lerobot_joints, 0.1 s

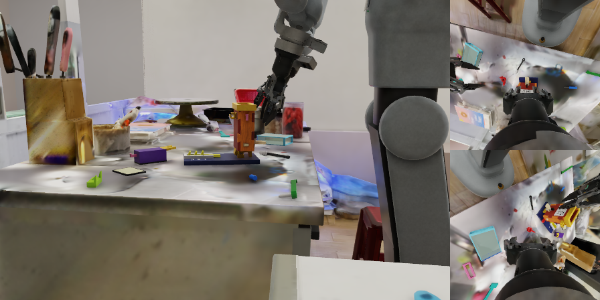R joints -111 -47 24 126 -7 -7 10, 374 -232 100, 40 40 -82, 42 72 56, 83. L joints 150 75 -96 -119 11 36 66, 346 -40 121, 32 -7 -94, -22 96 -15, 41. Camera 256 1110 236, 17 -97 -18, -99 -17 0
{"right_j1.pos": -111.3, "right_j2.pos": -46.8, "right_j3.pos": 23.5, "right_j4.pos": 125.9, "right_j5.pos": -7.2, "right_j6.pos": -7.0, "right_j7.pos": 9.6, "right_grip.pos": 82, "left_j1.pos": 150.3, "left_j2.pos": 74.8, "left_j3.pos": -95.6, "left_j4.pos": -119.3, "left_j5.pos": 10.6, "left_j6.pos": 35.6, "left_j7.pos": 66.2, "left_grip.pos": 41}

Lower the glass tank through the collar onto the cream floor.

{"right_j1.pos": -107.6, "right_j2.pos": -50.3, "right_j3.pos": 21.0, "right_j4.pos": 125.7, "right_j5.pos": -6.7, "right_j6.pos": -3.0, "right_j7.pos": 5.9, "right_grip.pos": 83, "left_j1.pos": 147.2, "left_j2.pos": 69.2, "left_j3.pos": -97.3, "left_j4.pos": -127.6, "left_j5.pos": 11.5, "left_j6.pos": 34.3, "left_j7.pos": 64.5, "left_grip.pos": 41}
